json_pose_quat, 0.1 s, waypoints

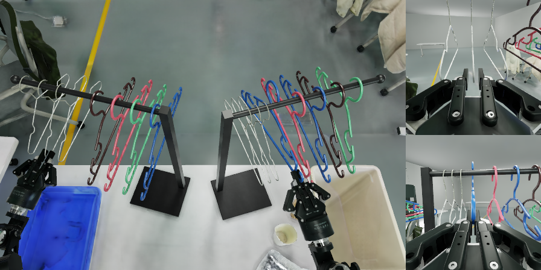R 441 -258 491, 91 31 27, 33 -94 -2, 6. L 524 465 421, 97 -25 6, -25 -97 0, 21. Camera 159 -25 1223, 48 2 -88, 2 -100 -1
{"right": {"position": [0.441, -0.258, 0.491], "rotation": [0.140, -0.598, -0.092, -0.784], "gripper": 0.006}, "left": {"position": [0.524, 0.465, 0.421], "rotation": [0.092, 0.680, -0.089, 0.722], "gripper": 0.021}}

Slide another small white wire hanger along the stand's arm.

{"right": {"position": [0.449, -0.254, 0.500], "rotation": [0.139, -0.609, -0.094, -0.775], "gripper": 0.000}, "left": {"position": [0.515, 0.469, 0.421], "rotation": [0.090, 0.678, -0.088, 0.724], "gripper": 0.022}}
